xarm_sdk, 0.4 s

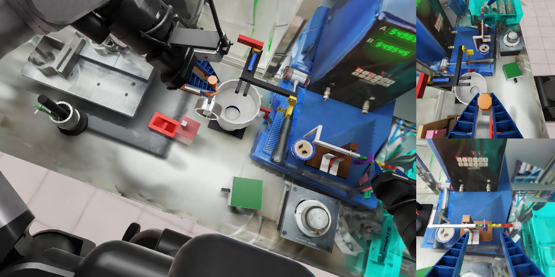R 386 -332 296, 70 0 -71, 1 -100 0, 49. L 408 90 373, 3 -72 -69, -100 0 -4, 18. Camera 159 44 882, 26 3 -96, 33 -94 6
right.set_servo_cartesian([386.2, -332.3, 296.3, 179.8, -44.8, 0.5])
right.set_gripper_position(414)
left.set_servo_cartesian([407.6, 90.4, 373.1, -177.0, -46.1, -92.2])
left.set_gripper_position(151)

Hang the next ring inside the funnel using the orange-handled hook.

right.set_servo_cartesian([386.2, -332.4, 296.3, 179.8, -44.7, 0.5])
right.set_gripper_position(420)
left.set_servo_cartesian([416.1, 70.2, 376.3, -175.1, -46.2, -94.2])
left.set_gripper_position(0)
